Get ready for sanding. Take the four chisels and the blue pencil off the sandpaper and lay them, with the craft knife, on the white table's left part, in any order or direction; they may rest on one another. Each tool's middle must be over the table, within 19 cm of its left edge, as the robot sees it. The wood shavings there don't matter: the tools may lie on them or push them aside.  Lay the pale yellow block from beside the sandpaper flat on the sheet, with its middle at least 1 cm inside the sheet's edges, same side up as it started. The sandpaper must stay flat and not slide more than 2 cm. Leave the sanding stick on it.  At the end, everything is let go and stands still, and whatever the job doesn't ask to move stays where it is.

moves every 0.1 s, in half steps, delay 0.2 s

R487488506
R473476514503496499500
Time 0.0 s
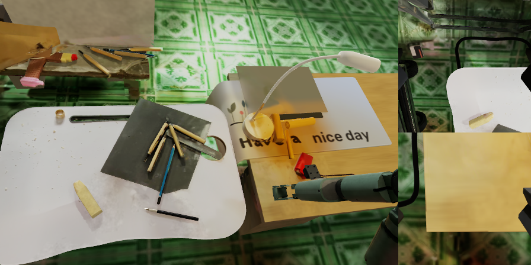C558 R587656301496596528599500512076e613638244 L369592267501600501486499599076e419564264

R450456526506494501500
R434442533506492501500
R416424543508488502500e453450591
R408418545509488501500e449440593
R404420548511486502500
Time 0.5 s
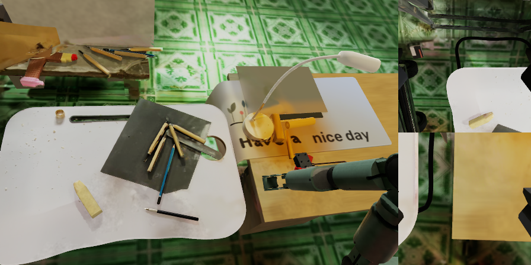C558 R571643308493595532598501518076e602631258 L369592267501600501486499599076e419564264

R398424551512484503500
R393446551512484503500
R384460554512484503500
R382474553511486502500e440470527
R380484554511486502500e442474519
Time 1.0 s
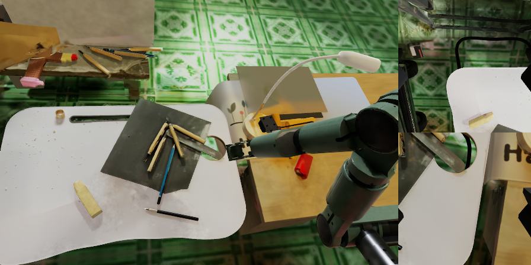C558 R546629320486591538595501530076e588621272 L369592267501600501486499599076e419564264

R392488550508488502500
R406490542506492501500
R432490532504494500500
R452492523
R476494513
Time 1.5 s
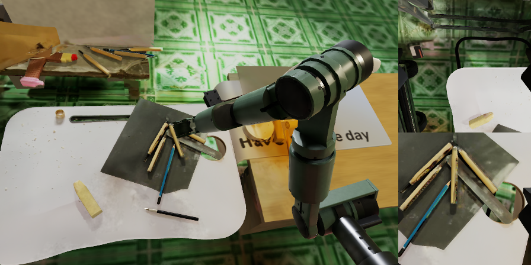C558 R520627331481589542592502539076e575616275 L369592267501600501486499599076e419564264

R492494505
R499496502
R498496503
R500496504
R501496503
hold
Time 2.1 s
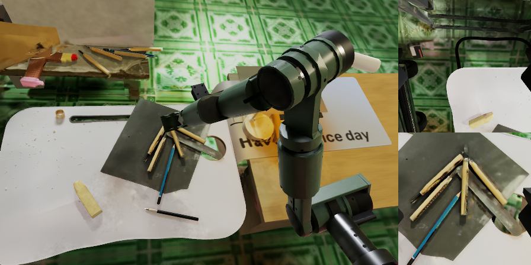C558 R517627332481589542592501539076e572615276 L369592267501600501486499599076e419564264

hold
R496516507503500499460
R496530511503500499460
R491560523500502500460
R487588530500502500477
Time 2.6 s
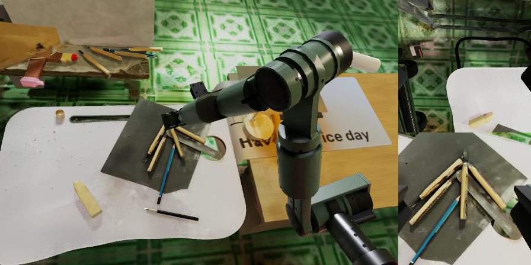C558 R517628334481588544592500539048e572616274 L369592267501600501486499599076e419564264

R487608530498504499500
R488618532
R492594518
R498564503e502530466
R500534500e497518477
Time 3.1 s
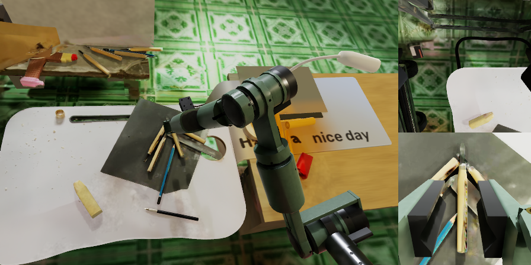C558 R514656341483589543593500537023e575626266 L369592267501600501486499599076e419564264

R500510500
R500500500
hold
R496518502
R494538506
R498538503
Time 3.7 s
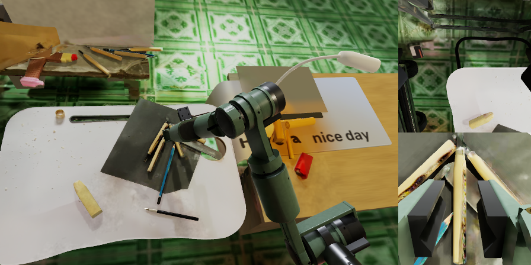C558 R513661343482588544593501537023e576629262 L369592267501600501486499599076e419564264

R500532500
R500522500
R500516500
R501506498
hold
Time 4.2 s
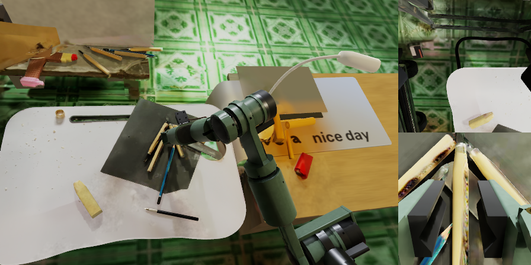C558 R513666343482588543593501537023e576631261 L369592267501600501486499599076e419564264

hold
hold
R500500500500502500477
R500500500500502500477
R498500499500500500486
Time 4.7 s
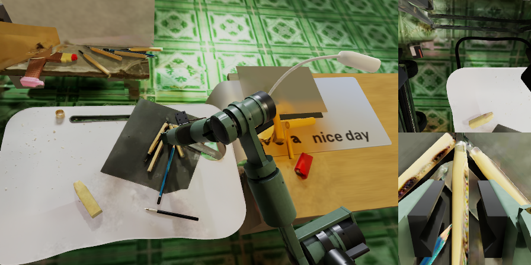C558 R513667343483588544593500536012e576631260 L369592267501600501486499599076e419564264

R500500500502500501490
R500500500500500500490
R500502500500500500490
R499484502
R500470500
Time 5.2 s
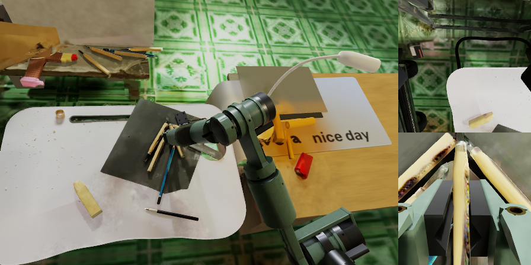C558 R513667343483588544593500536011e575630261 L369592267501600501486499599076e419564264

R475454495500494500490
R452442488500488500490
R408458475500476500490
R377482464500466500490
R364494459501460503490
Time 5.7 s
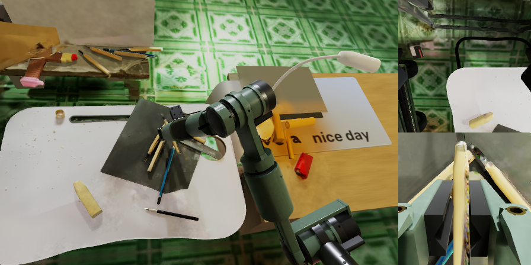C558 R500658339479589541588499548011e568626264 L369592267501600501486499599076e419564264

R363496461501458503490
R363498461500456500490
R363496461500456500490
R364496459499458502490
R364496459499460502490
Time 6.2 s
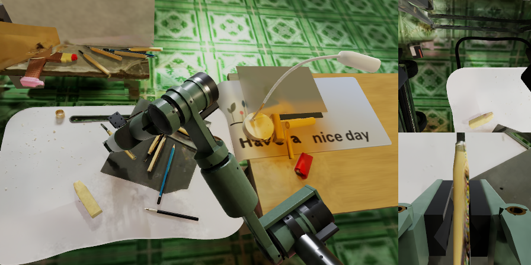C558 R468658329465589530565500576011e554619265 L369592267501600501486499599076e419564264

R377512464500466500490
R389526467502472501490
R432538478500484500490
R469544489499494502490
R490536497
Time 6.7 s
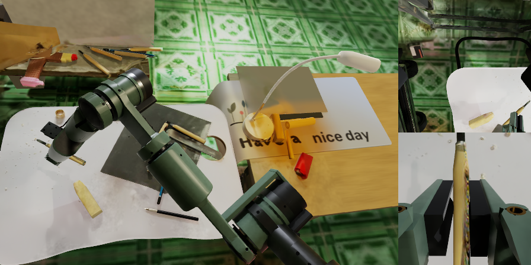C558 R438661321457588520541500591011e539609265 L369592267501600501486499599076e419564264

R498528499
R500518500
R498512499
R500506500
hold
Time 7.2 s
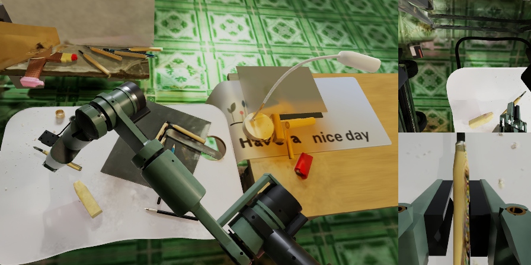C558 R438668321457588520541500591011e538610263 L369592267501600501486499599076e419564264

hold
hold
R498500499500500500514
R498500499500500500514
R500484500500500500513
R500468500500500500505
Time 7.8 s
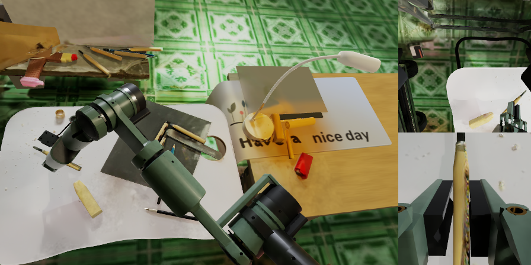C558 R438668322456588520541500591019e538610263 L369592267501600501486499599076e419564264

R511446504
R523426509
R570442523500502500500
R610466535
R626486542500504500500
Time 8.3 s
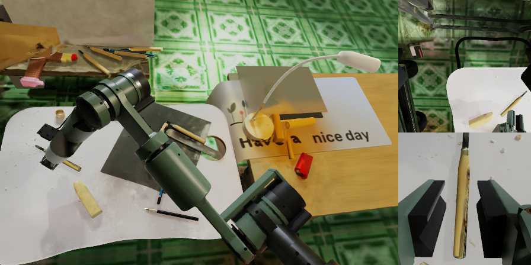C558 R444654323456587520540500591023e543610266 L369592267501600501486499599076e419564264

R630504540500506500500
R633504542
R633504542498504499500e577530504
R629502542498506499500e569524501
R630500540500506500500
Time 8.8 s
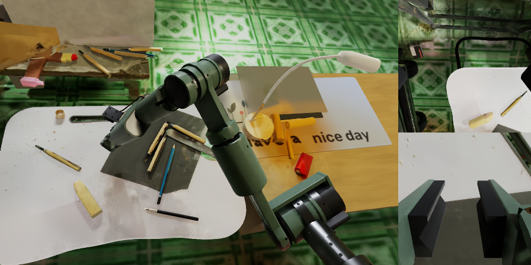C558 R478653333457588520543500590023e564617271 L369592267501600501486499599076e419564264

R633502542
R633502542500504500500
R620506536
R606510533500504500500
R568522522
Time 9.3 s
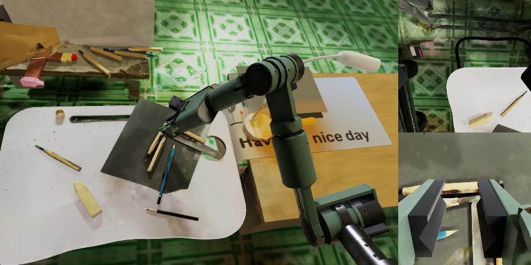C558 R512654344458588523546499589023e583621272 L369592267501600501486499599076e419564264

R533532510
R512520503
R503506499
hold
hold
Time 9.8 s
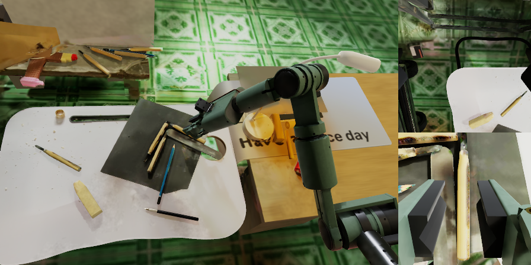C558 R523660346459588522547500588023e592623270 L369592267501600501486499599076e419564264

hold
R498520503
R495540504
R498540503
R500534500
R500522500
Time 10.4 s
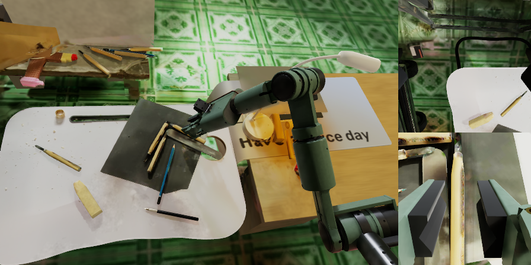C558 R522664347458588523547500588023e592624269 L369592267501600501486499599076e419564264

R500514500
R500508500
hold
hold
hold
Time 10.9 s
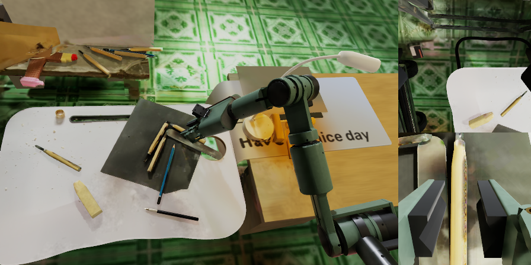C558 R522667347458588522547500588023e592625268 L369592267501600501486499599076e419564264

hold
R500500500500500500477
R500500500500500500477
R500500500500500500487
R500498500500500500490
R500500500500500500490
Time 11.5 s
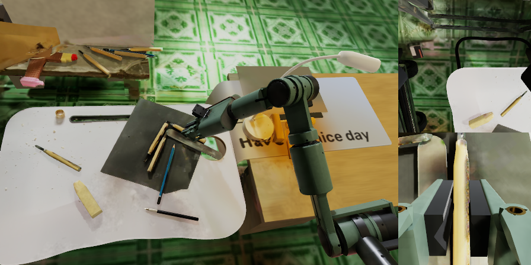C558 R522667347458588522547500588011e592625268 L369592267501600501486499599076e419564264

R500500500500500500490
R500484500
R500468500
R473450491
R448438481
R408458467
R378484455
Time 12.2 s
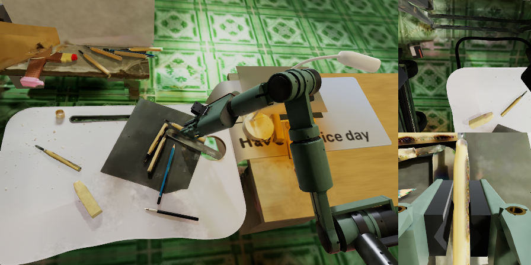C558 R517659345458588522547501588011e587624269 L369592267501600501486499599076e419564264

R364494447
R366496448
R364498447
R366500448
R366498448
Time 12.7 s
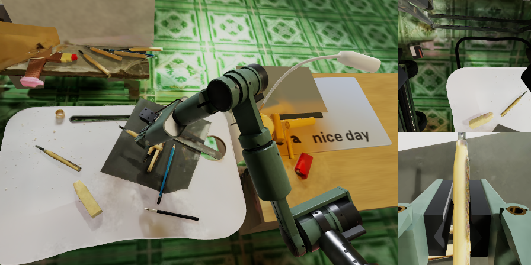C558 R483657332458588522547501588011e566622267 L369592267501600501486499599076e419564264

R364498447e400474473
R364498447e401466471
R364498447
R379510454
R383518454
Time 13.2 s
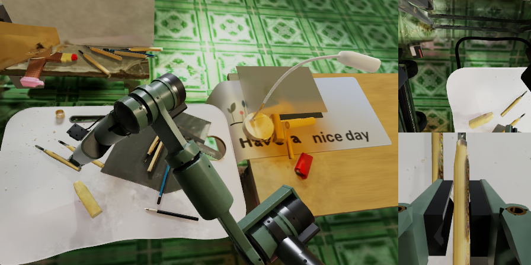C558 R445658317458588521547501588011e542615261 L369592267501600501486499599076e419564264

R427534471
R463542485
R489538496
R498528499
R500518500
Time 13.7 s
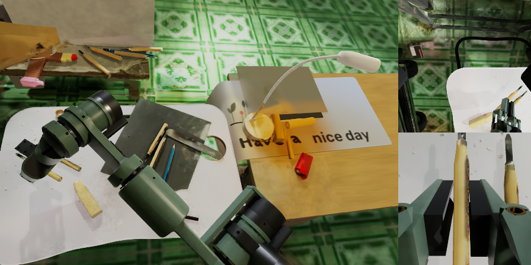C558 R431665312458588522547501588011e531610257 L369592267501600501486499599076e419564264

R500512500e507500509
R502506501e507498509
R502500501
hold
hold
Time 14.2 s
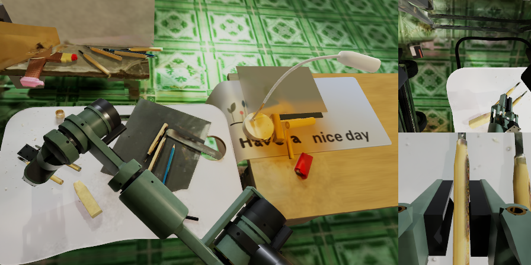C558 R430668313458588523547500588011e532611257 L369592267501600501486499599076e419564264

R500500500500500500514
R500498500500500500514
R500484500500500500513
R500472500500500500505
R511450502500508500500
R521430503500518500500
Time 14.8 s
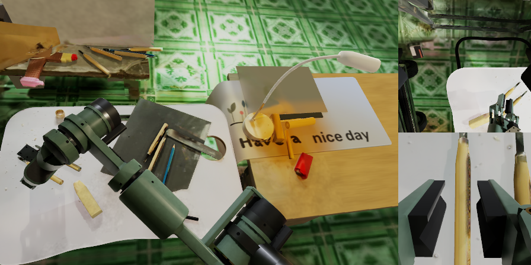C558 R431665311459588522548501588023e533612257 L369592267501600501486499599076e419564264

R560444508500538500500
R597464513500554500500
R605486511501556498500e535538495
R599502510499556497500e529530494
R595502512501558498500
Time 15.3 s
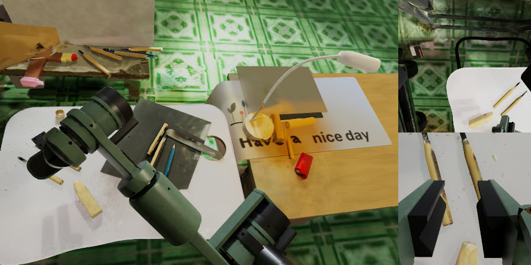C558 R447653314468588535577502564023e535615256 L369592267501600501486499599076e419564264

R593502508501558498500
R591502507501558498500
R590502509501558498500
R595500508501558498500e515504509
R600500508500558500500e520502517
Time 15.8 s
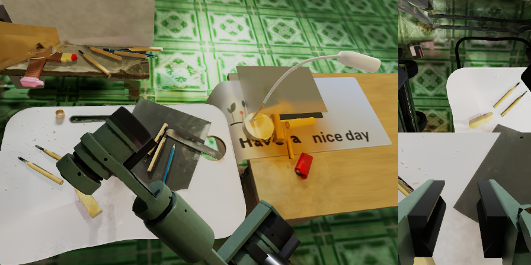C558 R475654317495588547600501508023e540620254 L369592267501600501486499599076e419564264

R598504512500550500500
R598510512501546498500
R567522505500530500500
R534532502500514500500
R513522501498506499500e513506505
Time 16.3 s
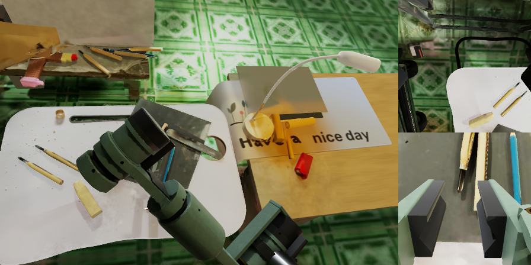C558 R496656319513588545596500471023e544622255 L369592267501600501486499599076e419564264

R504504500e507498511
hold
hold
hold
hold
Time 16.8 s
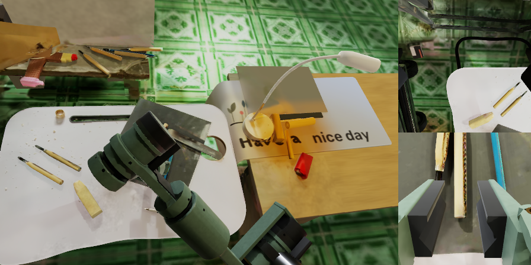C558 R499659319515588544595500467023e546625254 L369592267501600501486499599076e419564264

R498520499
R498542499500498500500
R499538502
R501532498
R500522500
R500514500e514500511
R498506499e512498514
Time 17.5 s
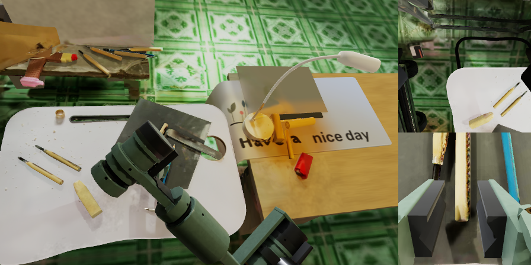C558 R498666320515588544595500468023e548626253 L369592267501600501486499599076e419564264

hold
hold
hold
hold
R500500500500500500477
R500500500500500500477
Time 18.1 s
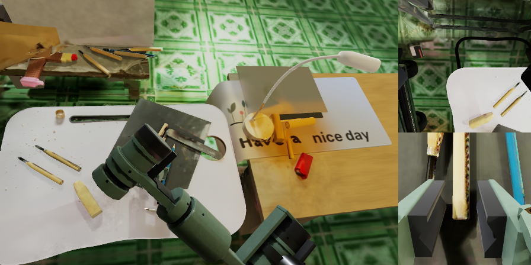C558 R498668319515589544595500468018e549627254 L369592267501600501486499599076e419564264

R500500500500500500486
R500500500500500500490
R500500500500500500490
R500500500500500500490
R500484500
R500468500
R477454491502482501490
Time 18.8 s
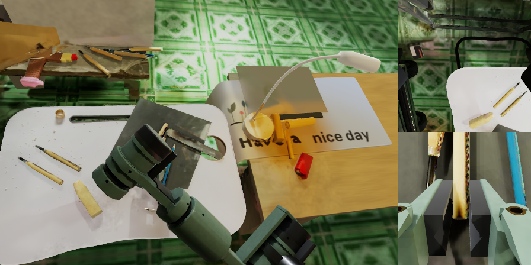C558 R498667319515589544595500468011e549626254 L369592267501600501486499599076e419564264

R455444482500462500490
R436460474500448500490
R427482471502440501490
R427494471500436500490
R433500472500438500490e523500516
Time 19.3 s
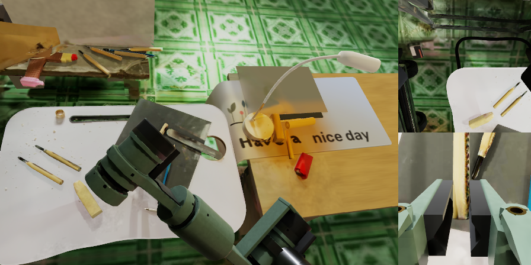C558 R485656314497588548600500505011e549624258 L369592267501600501486499599076e419564264

R433500472499438502490
R436500474499436502490
R435500473499436502490
R436500471500438500490
R436500471500440500490
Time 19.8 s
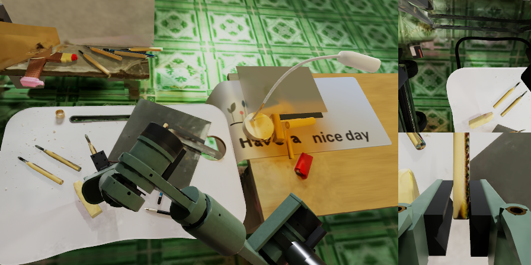C558 R466657305469589535575500566011e554623262 L369592267501600501486499599076e419564264

R431500471499438502490
R424508467499438502490
R421518465500438500490e465480500
R445534475500460500490e470496487
R466546482497480501490
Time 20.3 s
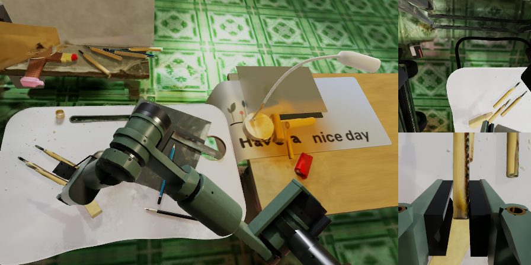C558 R449660298456589515530499596011e554620265 L369592267501600501486499599076e419564264

R486540492498490499490
R497530498
R498520499
R500514500
R500506500
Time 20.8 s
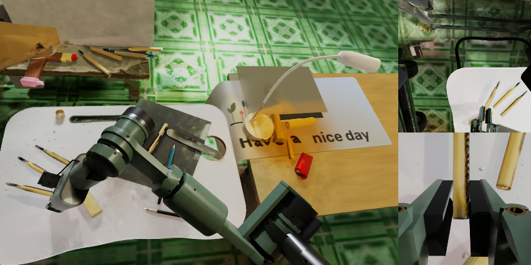C558 R444668296454588510521500598011e550620263 L369592267501600501486499599076e419564264

Re499508490
Re500506493
hold
hold
hold
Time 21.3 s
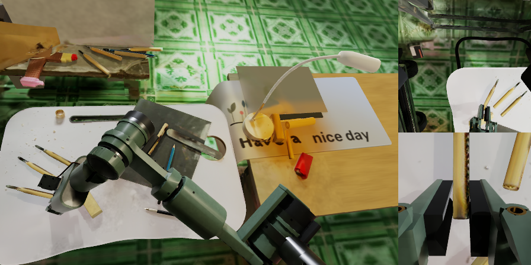C558 R444668296454588509520500598011e550621262 L369592267501600501486499599076e419564264

R500500500502500501514
R500500500500500500514
R500484500500500500512
R500468500500500500505
R511446509500514500500
R521426519502526501500
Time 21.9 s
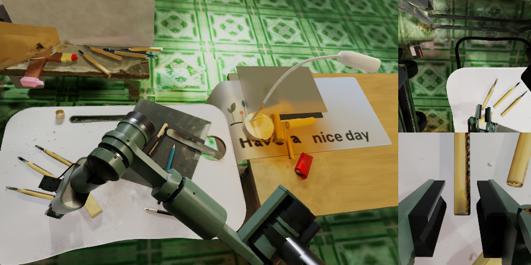C558 R444666295455589509520500598022e550621262 L369592267501600501486499599076e419564264

R547442542502542501500
R569466560500558500500
R574488563501562498500e509520485
R571498556503560499500e503520479
R569502552502560501500
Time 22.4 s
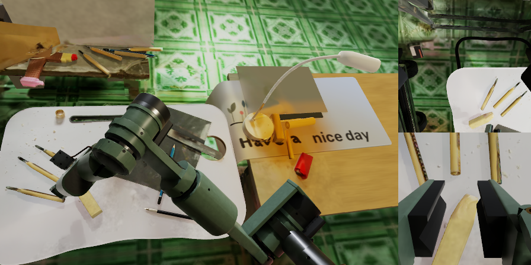C558 R457653307462588528560500580023e550619264 L369592267501600501486499599076e419564264

R564500552500560500500
R563500551501562498500
R562500548501562498500
R565498550500560500500
R566498553503560499500
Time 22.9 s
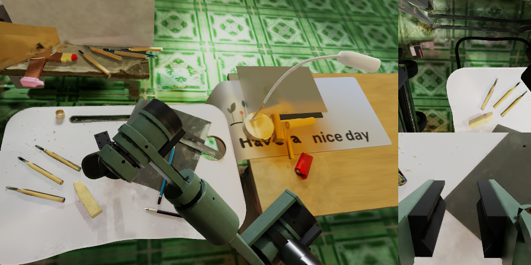C558 R475655320484589543594501533023e549620261 L369592267501600501486499599076e419564264

R568498554501562498500
R570498555500560500500
R574500560501556498500
R577506562501554498500
R552518542502536501500
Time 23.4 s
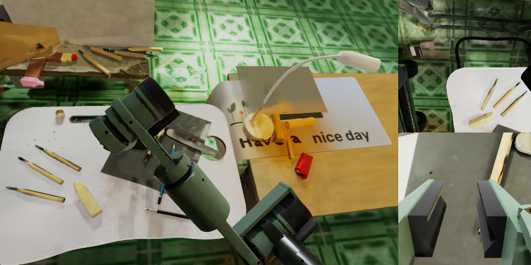C558 R493655335511589545597500477023e545616263 L369592267501600501486499599076e419564264

R526530523500516500500
R511520509500508500500
R503504502
hold
hold
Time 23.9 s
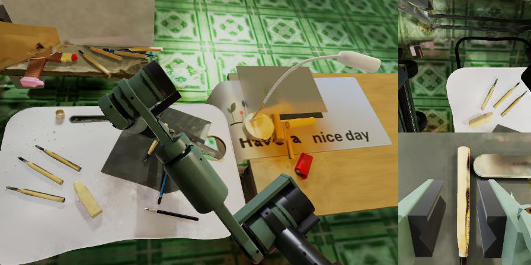C558 R501659341519589542591500459023e545614265 L369592267501600501486499599076e419564264

hold
R502518501
R502538501
R503540499
R503532499
R500522500
R500514500
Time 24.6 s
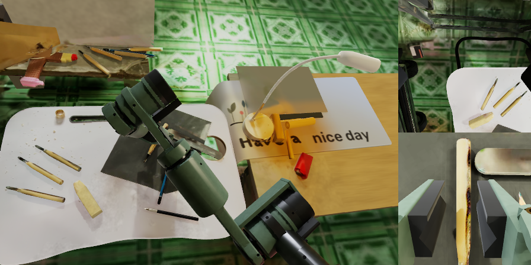C558 R501665341518589543591501459023e545615264 L369592267501600501486499599076e419564264

R502506501
hold
hold
hold
R500500500500502500477
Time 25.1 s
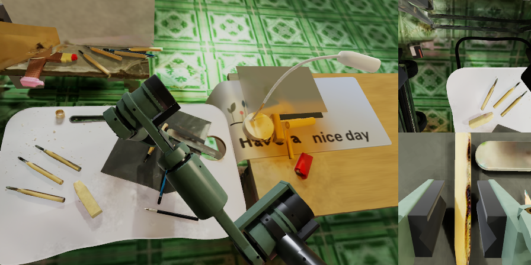C558 R501667341518589543591501459023e546616263 L369592267501600501486499599076e419564264

R500500500500502500477
R500500500500500500486
R500500500500500500490
R498500499500500500490
R500500500500500500490
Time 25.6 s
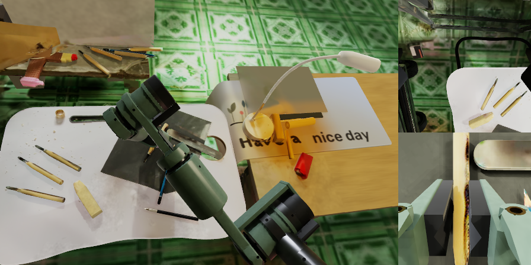C558 R502668341519589542591501458011e546616263 L369592267501600501486499599076e419564264

R500486500
R498472499
R482454487500488500490
R466440475500476500490
R441460454500458500490
R420482439500444500490
R420496434500440500490
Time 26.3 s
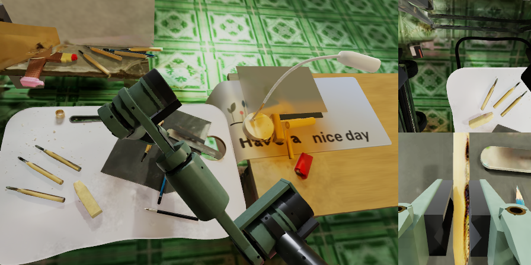C558 R495656337511588546597500476011e546616263 L369592267501600501486499599076e419564264

R426500440500440500490
R430504442499440502490
R431502443499442502490
R435502445500442500490
R437502446500440500490
